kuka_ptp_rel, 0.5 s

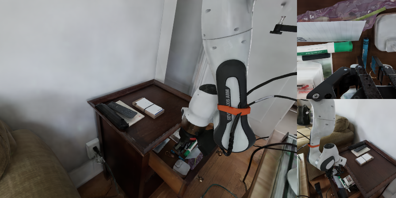R joints 14 54 -14 -146 -23 208 27, 369 21 -78, 11 0 -99, -1 100 0, 21. Camera 190 447 450, 59 -62 -52, -69 -72 9

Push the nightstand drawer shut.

PTP_REL {A1 -0.33, A2 -6.64, A3 -0.50, A4 -4.44, A5 -1.35, A6 -2.55, A7 -0.40}
GRIP(20.3)
